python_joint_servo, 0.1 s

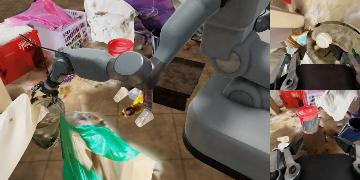R joints -92 67 23 115 21 -27 8, 415 -220 212, 80 10 -60, 13 -99 1, 101. L joints 37 -43 -2 -66 32 25 42, 604 536 186, 52 25 -82, -74 -35 -57, 75. Camera -255 994 928, 46 -65 -61, -81 -58 0
right.servo_j([-1.599, 1.173, 0.402, 2.003, 0.368, -0.472, 0.142])
right.gripper.move(0.101)
left.servo_j([0.650, -0.744, -0.029, -1.151, 0.554, 0.438, 0.740])
left.gripper.move(0.075)

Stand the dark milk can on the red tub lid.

left.servo_j([0.675, -0.695, -0.049, -1.257, 0.538, 0.481, 0.784])
left.gripper.move(0.076)
